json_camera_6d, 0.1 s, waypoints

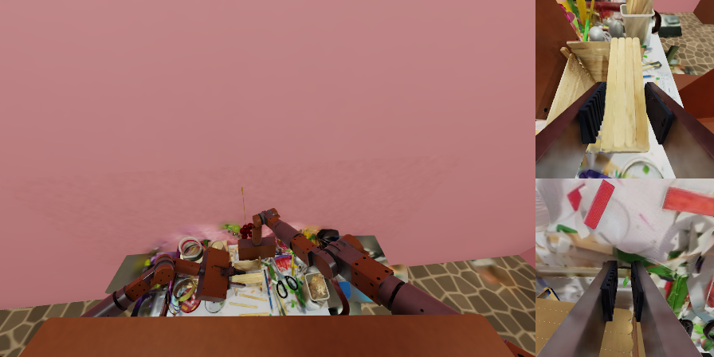R -51 398 847, -3 83 56, 99 -5 13, 13. L -100 385 692, 76 44 48, 9 65 -75, 35. Base. Camera 871, 1 -75 -66
{"right": {"position": [-0.051, 0.398, 0.847], "rotation": [-0.139, -0.559, 0.817, 0.990, -0.051, 0.134], "gripper": 0.013}, "left": {"position": [-0.100, 0.385, 0.692], "rotation": [0.646, -0.611, -0.457, 0.089, 0.655, -0.751], "gripper": 0.035}, "base": [0.000, 0.000, 0.000]}

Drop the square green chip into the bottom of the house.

{"right": {"position": [-0.051, 0.398, 0.847], "rotation": [-0.136, -0.560, 0.817, 0.990, -0.048, 0.132], "gripper": 0.013}, "left": {"position": [-0.100, 0.385, 0.693], "rotation": [0.645, -0.612, -0.458, 0.089, 0.656, -0.750], "gripper": 0.032}, "base": [-0.001, 0.000, 0.000]}
